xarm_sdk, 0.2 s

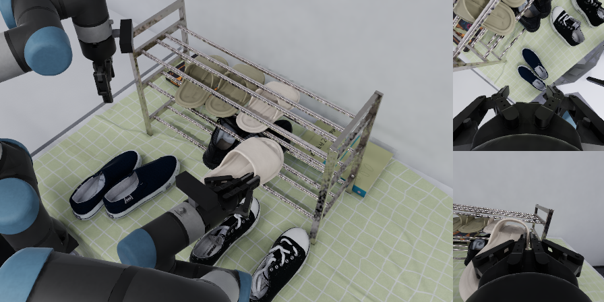R 339 -132 336, 98 -16 -15, -13 -98 18, 8. L 329 291 364, -2 0 -100, -69 -73 1, 85. Camera -90 -412 1065, 49 40 -78, 63 -78 0
right.set_servo_cartesian([339.0, -131.8, 335.7, 130.8, -76.4, 41.0])
right.set_gripper_position(78)
left.set_servo_cartesian([328.8, 291.2, 364.3, 179.5, 0.9, -43.5])
left.set_gripper_position(849)

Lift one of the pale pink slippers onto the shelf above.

right.set_servo_cartesian([336.4, -135.8, 387.2, 110.9, -76.3, 59.7])
right.set_gripper_position(5)
